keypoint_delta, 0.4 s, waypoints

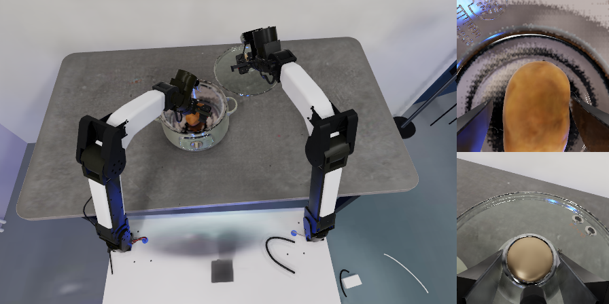R 60 646 684, -28 64 72, 93 0 36, 46. L -128 784 574, 19 89 41, 91 0 -42, 71. Camera 867, -1 89 46, 100 1 0

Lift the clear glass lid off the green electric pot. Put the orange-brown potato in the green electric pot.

R493501494539500515454500484 L461434465543463516532504501
